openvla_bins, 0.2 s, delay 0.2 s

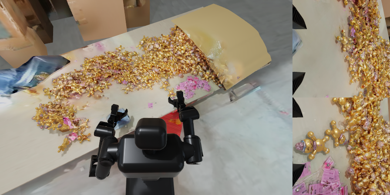R 250 -3 1430, -12 -40 91, 99 -15 7, 84. L -208 94 1370, 22 -42 88, 96 24 -12, 79. Camera 1346, -1 -50 -87

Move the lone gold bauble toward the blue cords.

128 119 138 115 130 125 204 126 135 127 115 128 135 181
